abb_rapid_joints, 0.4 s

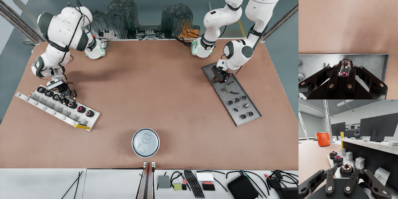R joints 32 58 -55 -144 143 72 -147, 541 -616 72, 84 48 -23, 50 -87 0, 61. L joints 14 -1 -3 -168 4 165 78, 321 588 43, -2 -1 -100, -94 -33 2, 36. Camera 818 25 943, -33 -2 -94, 0 100 -2
T_ROB_R: MoveAbsJ [32.1,58.0,-55.1,-143.8,143.3,72.2,-147.4], vmax, fine, tool0;
T_ROB_R: g_MoveTo 61.5;
T_ROB_L: MoveAbsJ [13.9,-0.9,-3.5,-167.9,4.2,165.4,77.8], vmax, fine, tool0;
T_ROB_L: g_MoveTo 35.8;

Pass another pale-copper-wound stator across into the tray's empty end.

T_ROB_R: MoveAbsJ [31.4,59.0,-54.6,-143.1,144.4,71.6,-146.9], vmax, fine, tool0;
T_ROB_R: g_MoveTo 60.9;
T_ROB_L: MoveAbsJ [14.7,2.9,-2.3,-167.7,6.4,170.1,77.8], vmax, fine, tool0;
T_ROB_L: g_MoveTo 0.0;
